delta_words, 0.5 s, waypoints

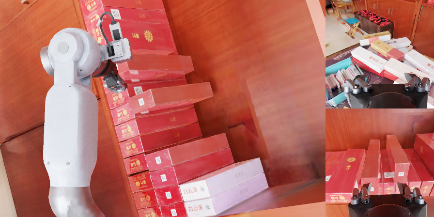R 641 779 510, 82 49 30, 35 0 -94, 62. L -349 849 272, 21 58 79, 97 -1 -24, 90. Camera 1227, 65 65 38, 71 -71 0

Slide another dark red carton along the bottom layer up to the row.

R left 26 up 5 away 33 tipleft 1 open 4
